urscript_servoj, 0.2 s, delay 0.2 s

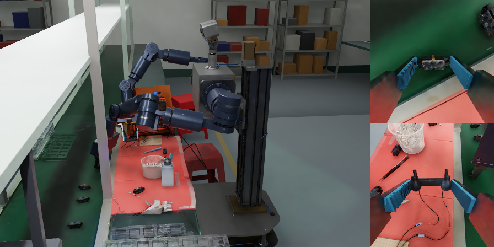R joints 10 89 119 67 20 38 -110, 488 -12 102, -9 65 -76, 99 15 0, 64. L joints -11 97 37 -59 -109 48 -34, 637 98 18, 30 -16 -94, -46 -89 0, 55. Torso joints 429. Base. Camera 353 1810 844, -8 -94 -34, -100 8 0
servoj([0.1694, 1.5468, 2.0771, 1.1777, 0.3456, 0.6644, -1.9188]) # right
rq_move(78) # right
servoj([-0.1880, 1.6850, 0.6375, -1.0346, -1.9033, 0.8346, -0.5996]) # left
rq_move(102) # left
set_torso([0.429])
set_base([0.000, 0.000, 0.0000])

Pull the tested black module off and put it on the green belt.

rq_move(191) # right
servoj([-0.1783, 1.6872, 0.6467, -1.0367, -1.8927, 0.8185, -0.6103]) # left
rq_move(215) # left
set_base([0.000, 0.000, 0.0006])
